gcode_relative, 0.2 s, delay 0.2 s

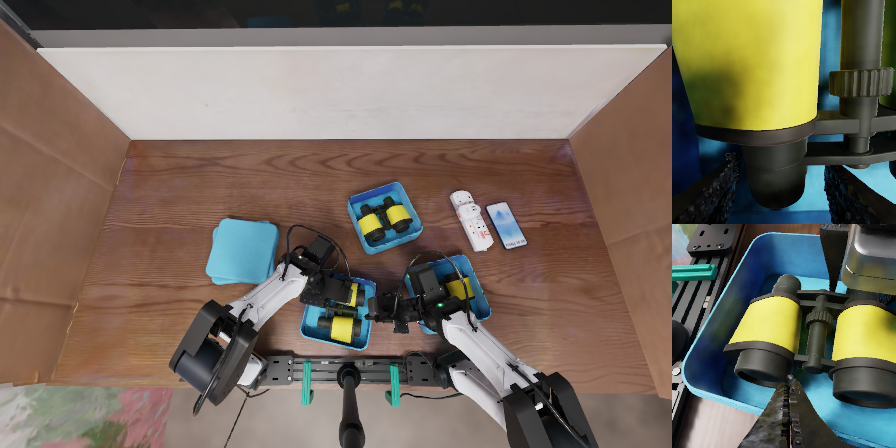R 133 -55 74, -9 80 -59, 100 7 -6, 0. L 202 68 30, -9 -26 -96, -97 24 3, 49. Camera 65 28 898, 38 1 -93, 0 -100 -1

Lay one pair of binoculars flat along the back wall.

T1 G91 G1 X0.3 Y-0.2 Z0.0 A-0.1 B-0.1 C0.0 S0.0
T2 G91 G1 X0.0 Y0.0 Z0.0 A0.0 B0.0 C0.0 S48.6
